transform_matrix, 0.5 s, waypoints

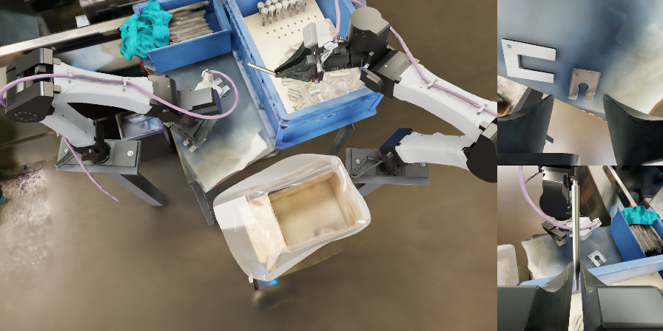R 133 -80 251, -14 98 -13, 98 15 11, 8. L 54 144 39, 21 -15 -97, -56 -83 1, 67. Camera -294 -30 1024, 26 1 -97, 4 -100 0
right matrix: -0.130 0.982 -0.136 0.133 0.112 0.151 0.982 -0.080 0.985 0.112 -0.130 0.251; gripper: 0.008
left matrix: 0.805 -0.556 0.208 0.054 -0.535 -0.831 -0.149 0.144 0.255 0.009 -0.967 0.039; gripper: 0.067

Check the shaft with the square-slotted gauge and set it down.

right matrix: -0.135 0.982 -0.133 0.133 0.109 0.149 0.983 -0.079 0.985 0.118 -0.127 0.251; gripper: 0.000
left matrix: 0.951 -0.134 0.278 0.083 -0.112 -0.989 -0.093 0.141 0.287 0.057 -0.956 0.060; gripper: 0.085
